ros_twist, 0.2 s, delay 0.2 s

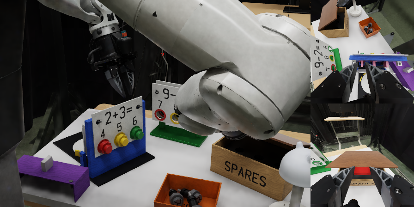R 415 -405 160, 78 -30 -55, -36 -93 0, 40. L 454 -63 202, -20 -40 -90, -89 45 0, 19. Camera -434 -465 611, 86 30 -42, 33 -94 0

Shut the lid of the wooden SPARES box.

right_twist: {linear: {x: -0.024, y: 0.009, z: -0.085}, angular: {x: 0.05, y: 0.15, z: -0.01}}
right_gripper: {position: 0.000}
left_twist: {linear: {x: 0.000, y: 0.000, z: 0.000}, angular: {x: 0.00, y: 0.00, z: 0.00}}
left_gripper: {position: 0.019}
